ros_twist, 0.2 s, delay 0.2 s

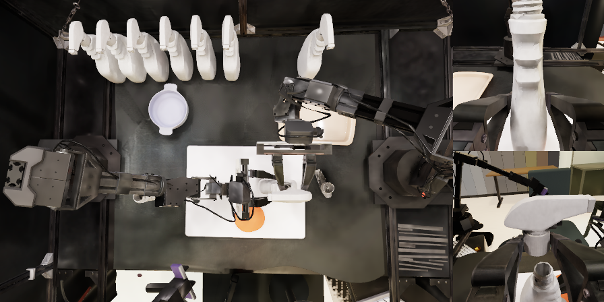R -45 -114 267, -100 -1 -2, -1 100 -3, 30. L -44 -99 116, 1 -98 -20, -100 -2 1, 37. Camera 2 -16 856, 7 7 -100, 1 -100 -7

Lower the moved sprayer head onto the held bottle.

right_twist: {linear: {x: 0.001, y: 0.002, z: -0.002}, angular: {x: 0.00, y: 0.00, z: 0.00}}
right_gripper: {position: 0.000}
left_twist: {linear: {x: 0.000, y: 0.000, z: 0.000}, angular: {x: 0.00, y: 0.00, z: 0.00}}
left_gripper: {position: 0.000}
